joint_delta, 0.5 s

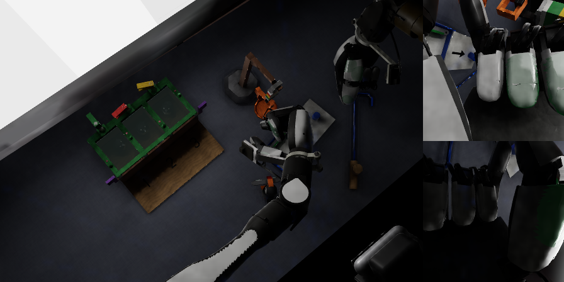R joints -39 -65 109 47 -68 -38, 357 -286 92, -31 92 -22, -13 19 97, 11, tips 30 92 68, 32 56 71, 19 75 5, 35 73 -7, 50 72 -24. L joints 23 -97 57 85 35 43, 421 -82 98, 33 16 -93, 37 -93 -3, 23, tips 38 -102 66, 38 -54 68, 19 -76 8, 34 -74 -5, 46 -74 -24. Camera 274 178 1218, 17 -14 -97, -62 -78 0

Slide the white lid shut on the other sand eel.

R420467657587471450505t500500500i500500500 L499397571485467505505t500501500i500499500
